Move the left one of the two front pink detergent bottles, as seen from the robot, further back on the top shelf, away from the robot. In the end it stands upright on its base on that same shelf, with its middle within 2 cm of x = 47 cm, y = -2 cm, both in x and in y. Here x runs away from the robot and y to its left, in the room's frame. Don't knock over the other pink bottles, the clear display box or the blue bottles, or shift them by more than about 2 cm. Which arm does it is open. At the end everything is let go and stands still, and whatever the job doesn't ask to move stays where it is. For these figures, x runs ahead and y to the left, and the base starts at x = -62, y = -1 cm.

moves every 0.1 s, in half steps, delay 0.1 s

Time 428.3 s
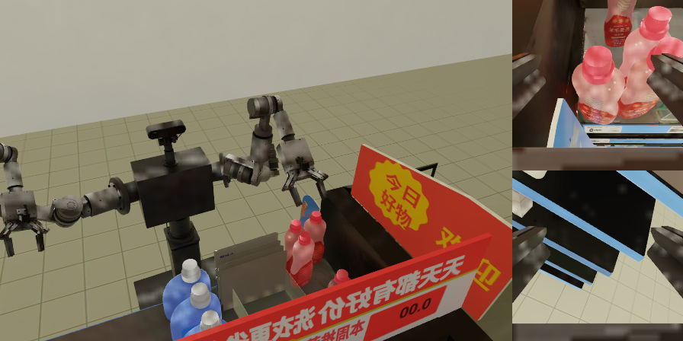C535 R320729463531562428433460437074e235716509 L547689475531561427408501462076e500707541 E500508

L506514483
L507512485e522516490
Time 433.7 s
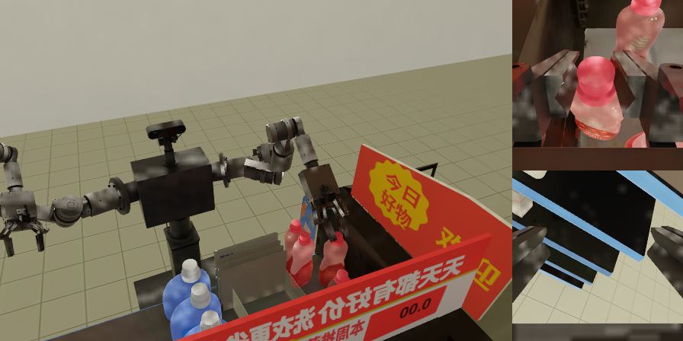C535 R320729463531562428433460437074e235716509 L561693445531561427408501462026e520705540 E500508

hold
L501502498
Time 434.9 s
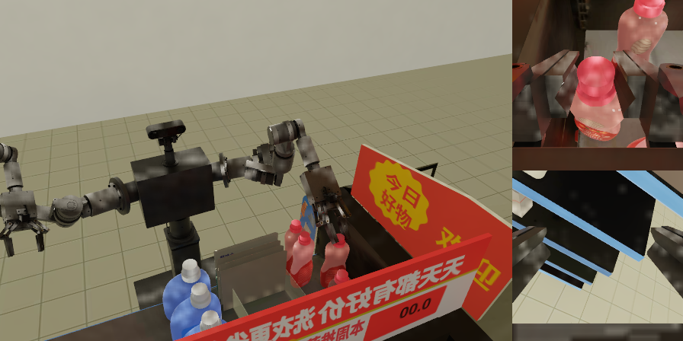C535 R320729463531562428433460437074e235716509 L562693444531561427408500462026e520706540 E500508

L500504500
hold
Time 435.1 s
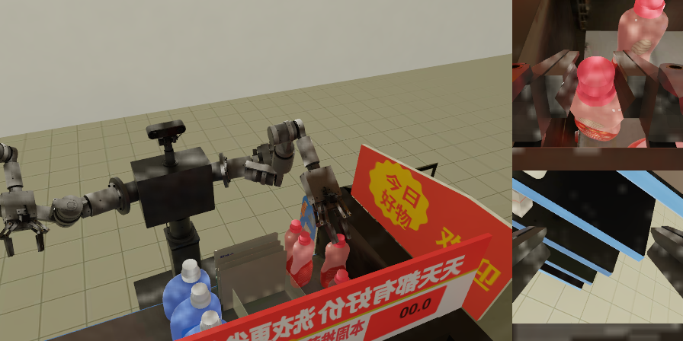C535 R320729463531562428433460437074e235716509 L562693444531560426408500462026e520706540 E500508

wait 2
L500502500500500500529
L500500500500500500529
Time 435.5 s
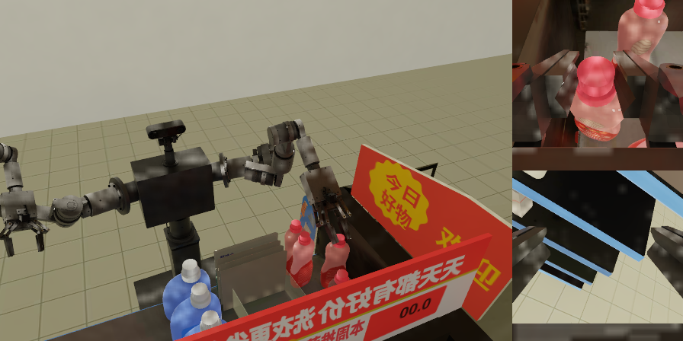C535 R320729463531562428433460437074e235716509 L562693444531560426408500462027e520707540 E500508

L500500500500500500526
L500500500500500500508
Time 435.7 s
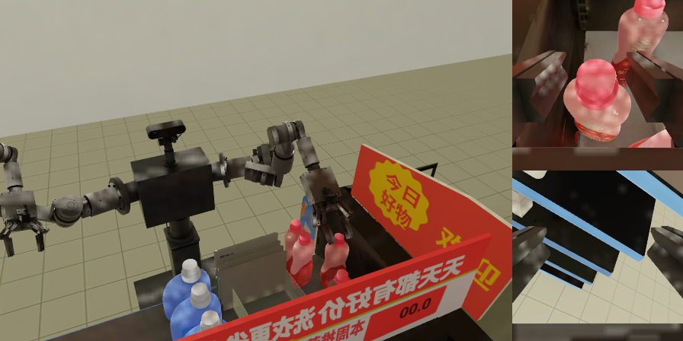C535 R320729463531562428433460437074e235716509 L562694443531560426408500462054e520707540 E500508

hold
hold
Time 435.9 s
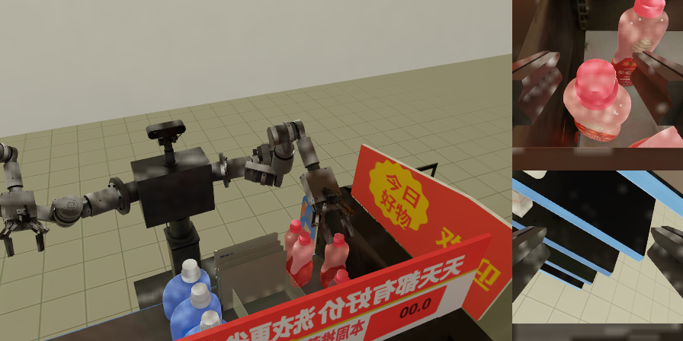C535 R320729463531562428433460437074e235716509 L562694443531560426408500462054e520707540 E500508

hold
L494486513500500500520
L489472526500500500520
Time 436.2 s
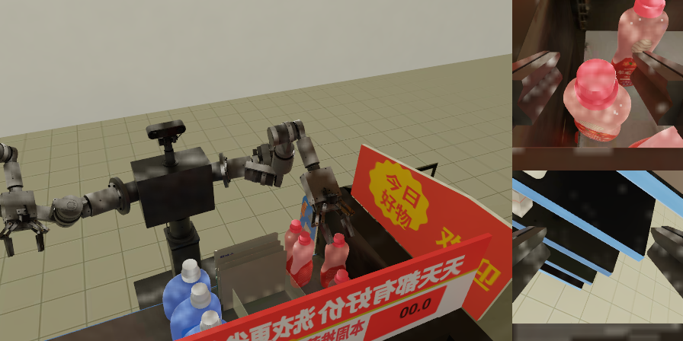C535 R320729463531562428433460437074e235716509 L562694444531561427408500462059e520706540 E500508

L481454546500500500515
L474442563
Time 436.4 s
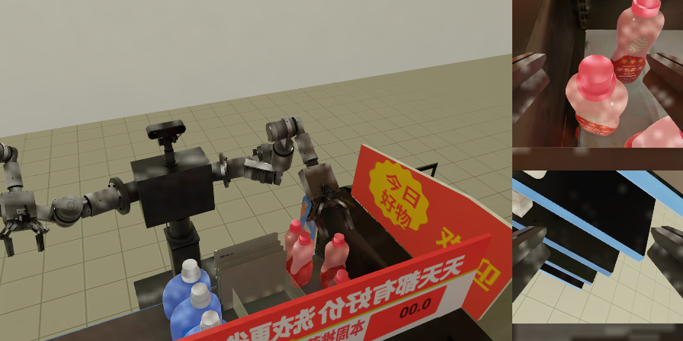C535 R320729463531562428433460437074e235716509 L560689449530561427408500462074e519703541 E500508

L473442560
L475448555
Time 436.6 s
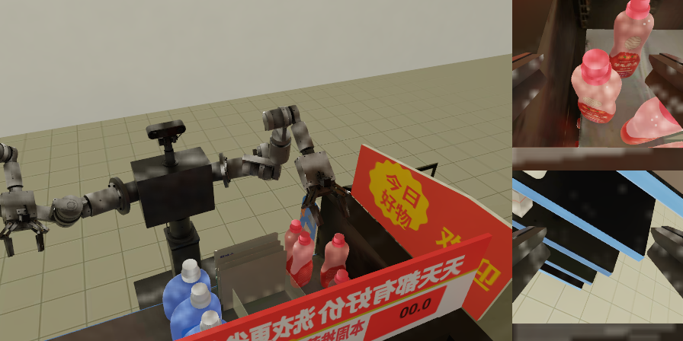C535 R320729463531562428433460437074e235716509 L556681457530561427408500462074e517698544 E500508

L486470531
L497492507
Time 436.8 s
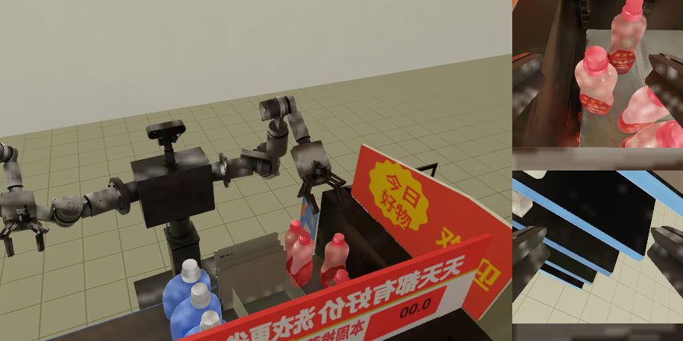C535 R320729463531562428433460437074e235716509 L555678460531560426408500461074e517696545 E500508

hold
hold
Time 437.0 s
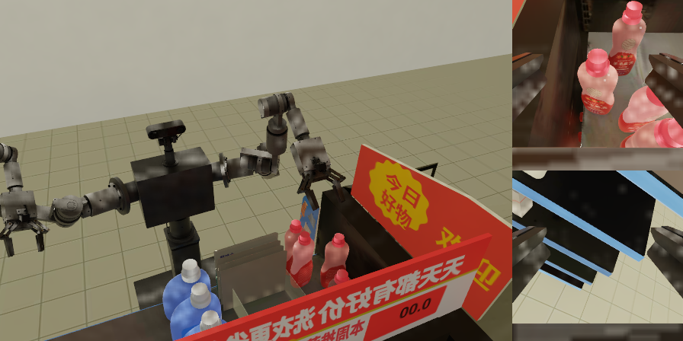C535 R320729463531562428433460437074e235716509 L555678460531560426408500461074e516696546 E500508

hold
hold
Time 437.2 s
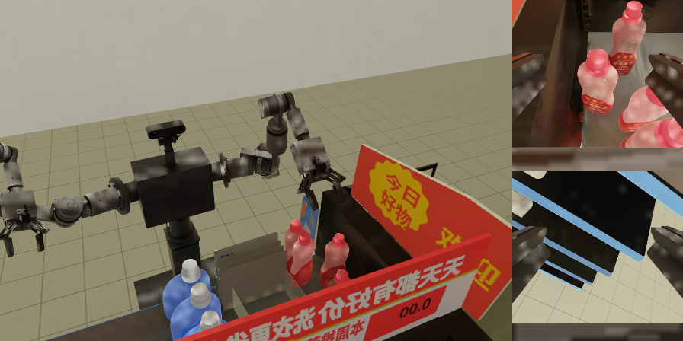C535 R320729463531562428433460437074e235716509 L555678460531560426408500461074e516696546 E500508

hold
hold
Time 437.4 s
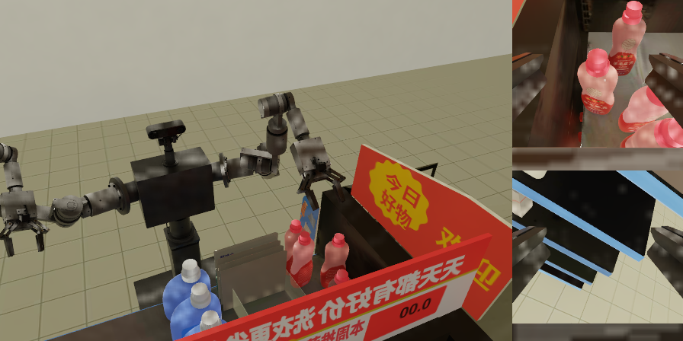C535 R320729463531562428433460437074e235716509 L555678460531560426408500461074e516696546 E500508

hold
hold
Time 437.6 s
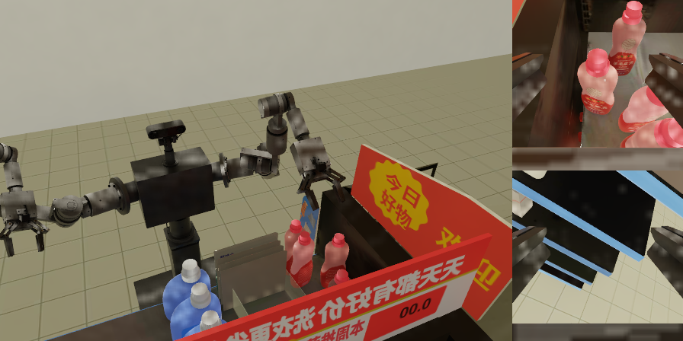C535 R320729463531562428433460437074e235716509 L555678460531560426408500461074e516696546 E500508

hold
hold
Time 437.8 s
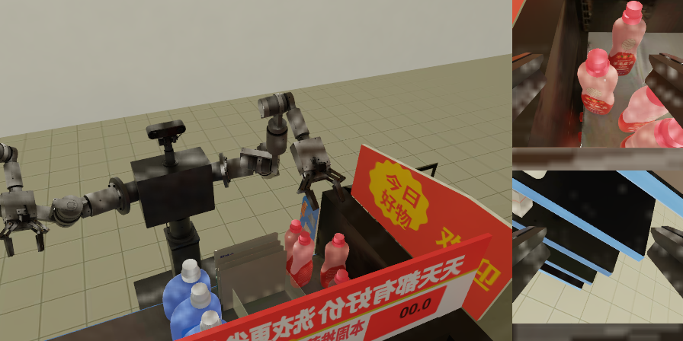C535 R320729463531562428433460437074e235716509 L555678460531560426408500461074e516696546 E500508

hold
hold
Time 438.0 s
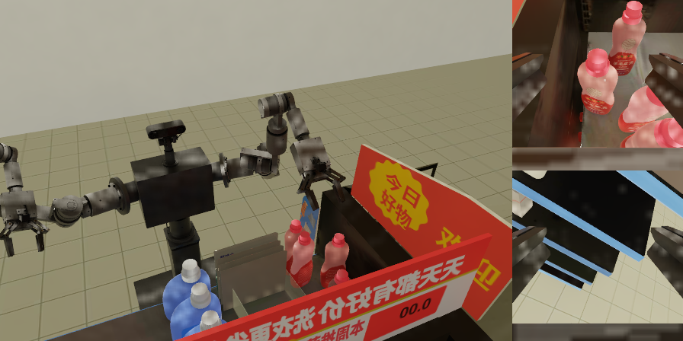C535 R320729463531562428433460437074e235716509 L555678460531560426408500461074e516696546 E500508

done
